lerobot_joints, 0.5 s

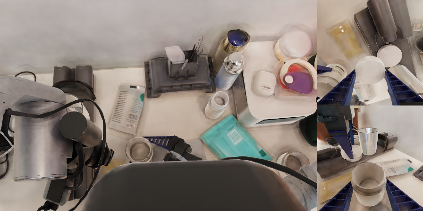R joints 118 -161 -64 -142 58 51 13, 221 36 55, 46 85 -27, 88 -48 -1, 62. L joints 27 166 37 -144 107 27 -154, 223 144 73, 0 0 -100, 39 92 0, 59. Camera 134 -5 741, 27 -1 -96, -3 -100 0
{"right_j1.pos": 117.7, "right_j2.pos": -160.5, "right_j3.pos": -64.2, "right_j4.pos": -141.9, "right_j5.pos": 58.1, "right_j6.pos": 50.9, "right_j7.pos": 12.6, "right_grip.pos": 60, "left_j1.pos": 27.0, "left_j2.pos": 165.8, "left_j3.pos": 37.1, "left_j4.pos": -144.2, "left_j5.pos": 106.8, "left_j6.pos": 27.4, "left_j7.pos": -154.3, "left_grip.pos": 57}

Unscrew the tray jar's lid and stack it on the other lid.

{"right_j1.pos": 118.0, "right_j2.pos": -158.7, "right_j3.pos": -60.4, "right_j4.pos": -143.1, "right_j5.pos": 61.2, "right_j6.pos": 57.8, "right_j7.pos": 14.8, "right_grip.pos": 44, "left_j1.pos": 23.7, "left_j2.pos": 169.2, "left_j3.pos": 24.8, "left_j4.pos": -144.5, "left_j5.pos": 107.7, "left_j6.pos": 18.5, "left_j7.pos": -154.4, "left_grip.pos": 43}
